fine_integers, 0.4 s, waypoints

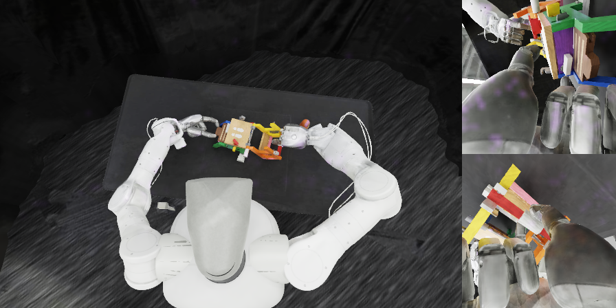R 459 -227 129, 31 22 -92, -24 -92 -30, 17, tips -42 -82 196, -41 -107 197, -24 -78 98, -3 -82 92, 18 -87 80. L 508 61 115, -32 -89 -33, 86 -13 -49, 57, tips -51 61 200, -50 129 200, -25 75 101, -5 78 96, 15 80 86. Camera 42 -27 1288, 30 1 -96, 2 -100 -1
45915,-22674,12858,-28101,4211,-4058,1743,-4180,-8246,19596,-4128,-10745,19668,-2361,-7798,9817,-262,-8159,9187,1753,-8665,8024,50820,6124,11509,14518,17692,-15371,5720,-5104,6072,19987,-5046,12852,20014,-2542,7489,10056,-518,7759,9597,1522,8040,8579

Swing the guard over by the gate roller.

45872,-22549,9242,-28013,4153,-4170,0,-4181,-8241,19599,-4129,-10747,19669,-2362,-7800,9815,-267,-8167,9178,1753,-8666,8024,50820,6124,11503,14519,17688,-15364,5908,-5083,6132,19982,-5027,12799,20011,-2544,7492,10053,-518,7760,9597,1516,8051,8569
